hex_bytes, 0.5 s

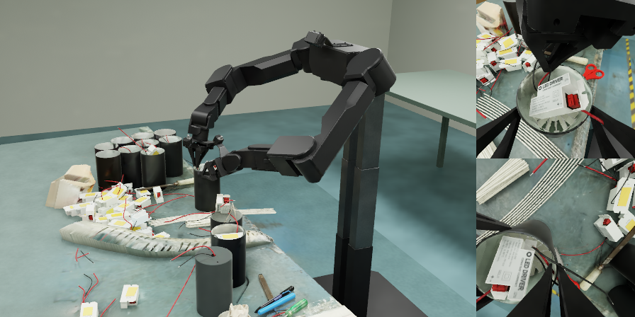R -150 709 1883, -15 98 -17, -90 -6 42, 7. L -90 720 1843, -63 52 58, 68 0 74, 87. Camera 866, 0 34 94, 100 0 0

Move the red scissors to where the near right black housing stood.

84985068C80C7E2804CD08057EB6EC8088037F6000
